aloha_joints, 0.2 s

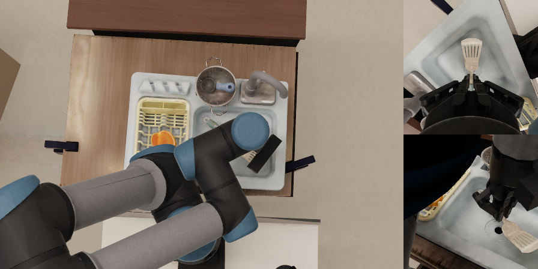R joints -241 -126 154 -117 -84 63, 232 -90 78, 8 7 -99, -82 57 -2, 9. Camera 17 -17 1539, 15 0 -99, 6 -100 1
[-4.208, -2.191, 2.688, -2.043, -1.466, 1.105, 0.11]

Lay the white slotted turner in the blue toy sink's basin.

[-4.198, -2.109, 2.747, -2.176, -1.469, 1.114, 0.00]
